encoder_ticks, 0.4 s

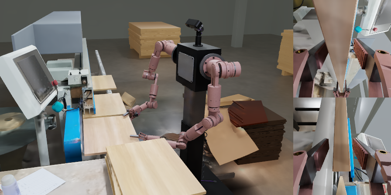R joints -88 75 35 -51 -140 57 82, 424 -233 31, 79 61 -1, 0 1 100, 43. L joints -90 -98 144 -45 -41 -55 -62, 469 114 33, 82 -57 0, 0 0 100, 43. Camera 935 1679 923, -32 -88 -34, -94 34 0
1049,2898,2442,1467,456,2698,2977,43,1023,927,3681,1533,1585,1423,1343,43

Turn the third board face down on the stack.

1005,2852,2453,1370,473,2655,2944,45,1075,966,3672,1413,1571,1479,1397,45
